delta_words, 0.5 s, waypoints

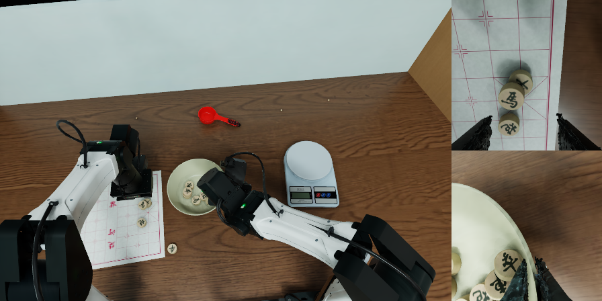R -17 712 298, -15 74 65, 97 24 -4, 8. L -256 727 278, 0 100 3, 99 0 11, 39. Camera 813, -2 87 50, 100 2 0

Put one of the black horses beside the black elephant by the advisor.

R right 0 tipaway 0 close 8 L left 12 down 33 near 16 tipaway 0 open 1
